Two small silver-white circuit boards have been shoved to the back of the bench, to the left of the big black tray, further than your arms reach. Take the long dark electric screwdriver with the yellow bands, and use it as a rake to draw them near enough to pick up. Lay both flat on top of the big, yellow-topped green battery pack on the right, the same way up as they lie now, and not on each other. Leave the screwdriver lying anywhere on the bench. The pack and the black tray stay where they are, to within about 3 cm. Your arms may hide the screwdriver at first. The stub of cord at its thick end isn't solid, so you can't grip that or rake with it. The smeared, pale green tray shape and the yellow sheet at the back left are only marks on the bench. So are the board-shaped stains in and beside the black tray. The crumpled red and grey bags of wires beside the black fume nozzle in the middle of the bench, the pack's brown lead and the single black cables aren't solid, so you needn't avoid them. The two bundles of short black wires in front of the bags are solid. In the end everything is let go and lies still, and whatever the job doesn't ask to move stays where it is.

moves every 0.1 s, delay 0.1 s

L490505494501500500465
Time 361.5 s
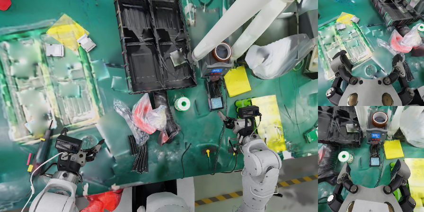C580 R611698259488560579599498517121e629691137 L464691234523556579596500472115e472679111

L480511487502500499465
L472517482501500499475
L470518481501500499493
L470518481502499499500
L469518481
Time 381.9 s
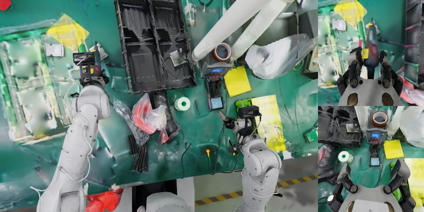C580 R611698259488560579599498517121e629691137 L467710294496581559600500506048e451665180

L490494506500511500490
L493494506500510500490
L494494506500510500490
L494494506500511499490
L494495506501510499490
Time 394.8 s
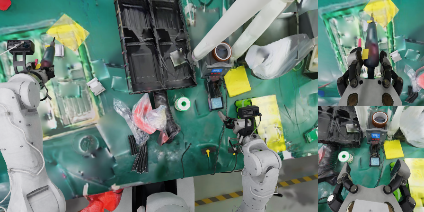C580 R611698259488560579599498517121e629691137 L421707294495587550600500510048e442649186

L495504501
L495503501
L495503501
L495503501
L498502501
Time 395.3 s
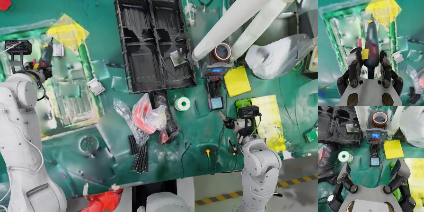C580 R611698259488560579599498517121e629691137 L419709294495587550599500510048e443648187

hold
hold
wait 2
L499504499
L499507498
L500513496500501500490
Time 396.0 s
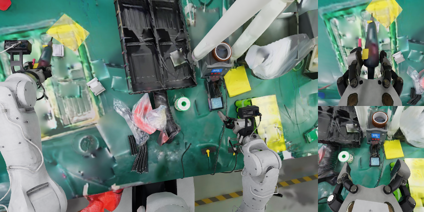C580 R611698259488560579599498517121e629691137 L419710294495586550600500510048e442649186

L500516495
L500515486
L500512478500501500490
L500507469
L500505464
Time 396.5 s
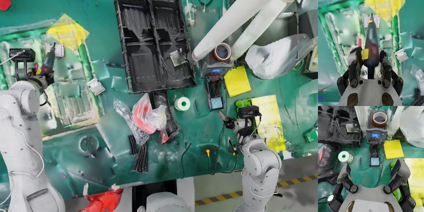C580 R611698259488560579599498517121e629691137 L420715286496586551600500508048e438652176

L500505461
L501505461
L501506461
L501506461
L500506460
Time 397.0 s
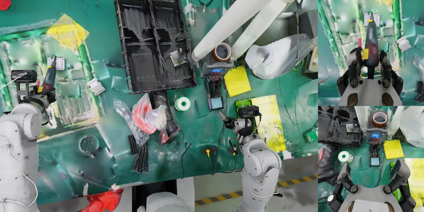C580 R611698259488560579599498517121e629691137 L421716270496586551600500508048e430653159

L500506460e489496463
L500506460e490495464
L501506460
L500505459
L500506459
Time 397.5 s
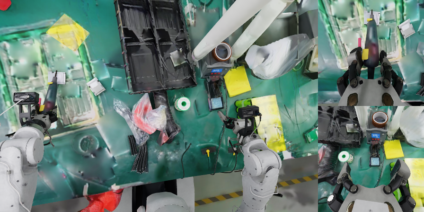C580 R611698259488560579599498517121e629691137 L422718250496586552600500508048e425649141

L500505474
L500505477
L500503476
L500503475
L500503484
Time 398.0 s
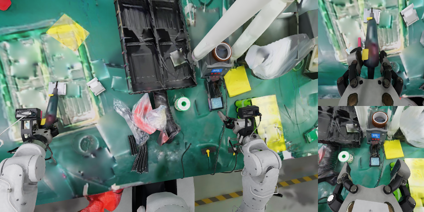C580 R611698259488560579599498517121e629691137 L423719239496586551600500508048e424645131

L500503487
L500502486
L500502486
L500502489
L500502491
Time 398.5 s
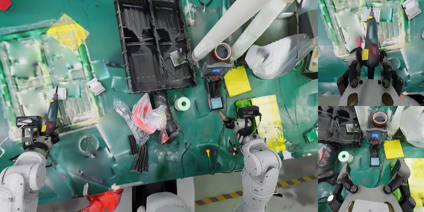C580 R611698259488560579599498517121e629691137 L423719234496586551600500508048e424644126

L500502492e504504492
L500502492e504504492
L500502492
L500501492
L500501494
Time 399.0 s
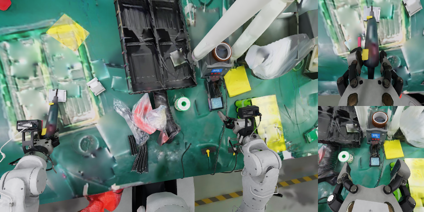C580 R611698259488560579599498517121e629691137 L424719232496586551600500508048e425645123

L500501497
L500501498
L500501498
L500501498
L500501498
L500501498
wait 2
L498491503499499500490
L497481507498499500490
L482480510501498500490
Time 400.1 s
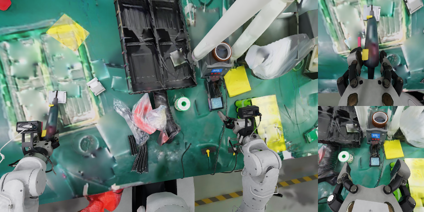C580 R611698259488560579599498517121e629691137 L423717231496588548600500509048e426645123

L468484510505497501490
L472493505504496501490
L473502501505496501490
L469507501507497501490
L464509499507496501490
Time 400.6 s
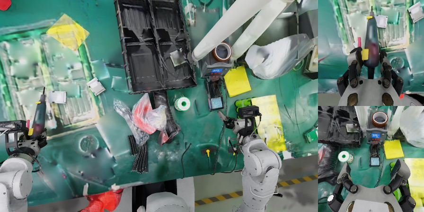C580 R611698259488560579599498517121e629691137 L410715233492583555599500513048e426645122

L468514500510496501490
L469519501513496502490
L478518499509497501490
L481520500511497501490e512519496
L479521504516497502490e516525498
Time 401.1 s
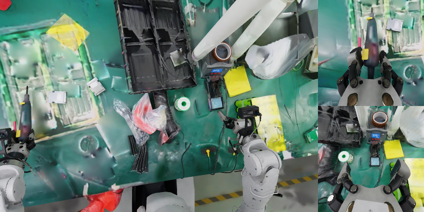C580 R611698259488560579599498517121e629691137 L397723233487571569599502517048e430651119

L484521500511497500490
L486519500508498500490
L486515504510498501490
L487518502509497501490
L491513501506498501490
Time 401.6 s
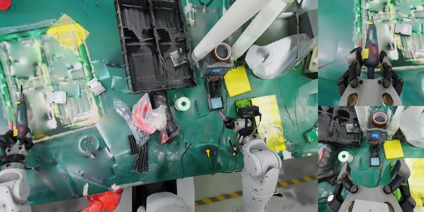C580 R611698259488560579599498517121e629691137 L390733232483557580598500521048e435659120

L494511501
L496510501
L498510501
L498508501
L498506501
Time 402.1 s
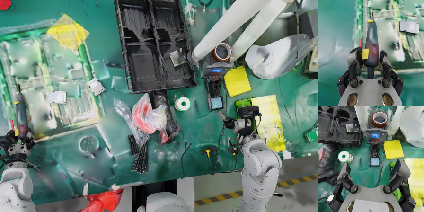C580 R611698259488560579599498517121e629691137 L389739232482555581598500521048e437663123

L499505501
L499506501501499500490
L499506501
L499506501
L499503501
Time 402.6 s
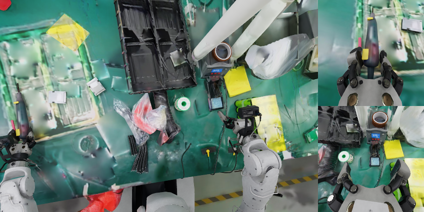C580 R611698259488560579599498517121e629691137 L389741232481555582598500522048e438664124

hold
hold
hold
L499500501501500500525
L500500501501500500525
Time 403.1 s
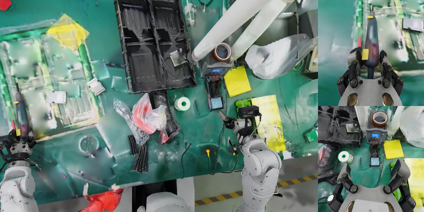C580 R611698259488560579599498517121e629691137 L388741233481554582598500522058e438664125

L500500500500500500522
L500502498499500500506
L500502498
L500501498
L500501498
L501488497497501500500
L501474495494503499500
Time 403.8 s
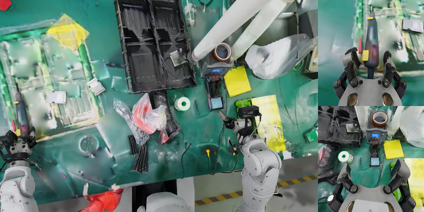C580 R611698259488560579599498517121e629691137 L389740232482556581598500522071e436662124

L502459496491504500500
L505454496489505500500
L514465508489506500531
L519479517488506500531
L524495524490505500521
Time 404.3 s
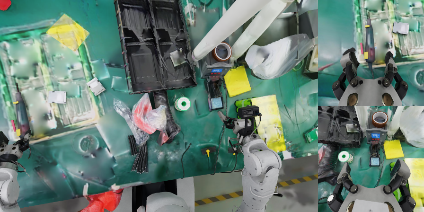C580 R611698259488560579599498517121e629691137 L393724234489571569599501514097e430652122

L525503528492504500505
L527510527492504499500
L524508528492503499500
L523508529492503499500
L524508530493503499500
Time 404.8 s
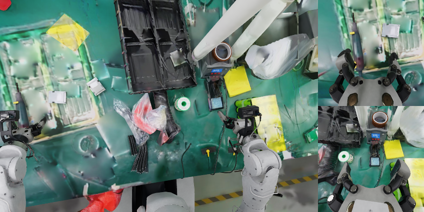C580 R611698259488560579599498517121e629691137 L404727247494581559600501508101e428653136

L515505519496502500500e507511522
L516505518496502500500
L519509522493503499500
L523508527493503499500
L515504519496502499500
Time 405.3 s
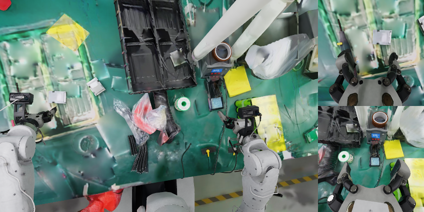C580 R611698259488560579599498517121e629691137 L414731260498587550600501503101e431658152

L513504515496501499500
L511506513495501500500
L513505514497502500500
L510504511497502500500
L508504507497501499500
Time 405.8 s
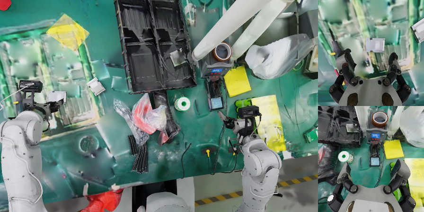C580 R611698259488560579599498517121e629691137 L418733266499590544600501500101e435660162

L507503506
L505503504498501500500
L505504503
L504503504
L504504504498500500500
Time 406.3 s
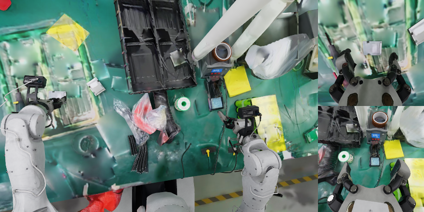C580 R611698259488560579599498517121e629691137 L420733269500591542600501500101e437660166

L504503503
L504502502
L501502500
L501502499
L501502498
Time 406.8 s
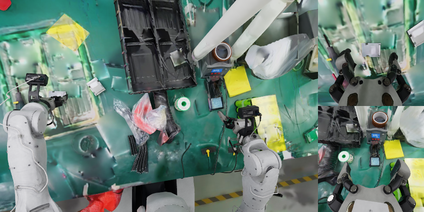C580 R611698259488560579599498517121e629691137 L421734270500591542600500500101e439661168

L501502498
L501502498
L500502499
L500502499
L500501499
L501502499
L501502499
L501502499
L501501498
L501507499499501500493
L500513499499501500493
L500518499499500500495
L500518498
L501517499
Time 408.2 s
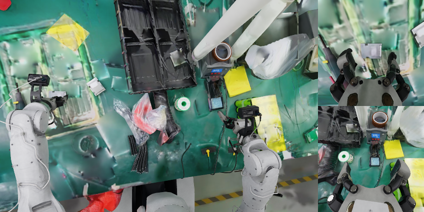C580 R611698259488560579599498517121e629691137 L421740269500591541600501499095e440661170

L500510499
L501508499
L500508500
L501509499
L500507499
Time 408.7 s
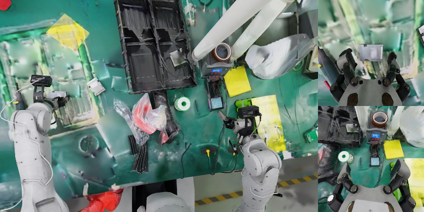C580 R611698259488560579599498517121e629691137 L421744269500591541600501499095e442662171

L500507499
L500507499
L501507499
L501505499
L501503499500500499460
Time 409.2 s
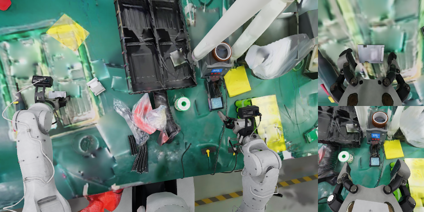C580 R611698259488560579599498517121e629691137 L421746269500591541600500499095e443663172

L500501499500500500460
L500501500500500500460
L500501500500500500460
L500501500500500500460
L501501499500500500460
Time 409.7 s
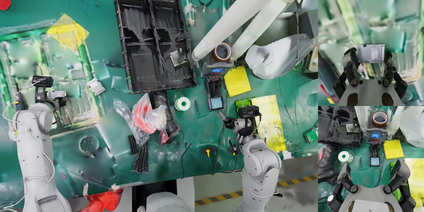C580 R611698259488560579599498517121e629691137 L421747269500591541600500499076e443663172

hold
hold
hold
hold
L500489491499504500490
L499477483499507500490
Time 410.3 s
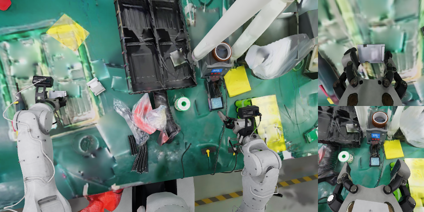C580 R611698259488560579599498517121e629691137 L422744267502592540600500496076e439661167

L499463477501511500490
L503458471501514500490
L510467470500513501490
L517478472500512501490
L519488477500510500490
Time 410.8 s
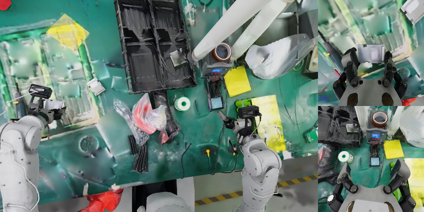C580 R611698259488560579599498517121e629691137 L426730255510591540597500477076e430656154

L521493479500509501490
L527497479500509501490
L531499477500510500490
L519499485500506500490
L519499485500506500490e499500488
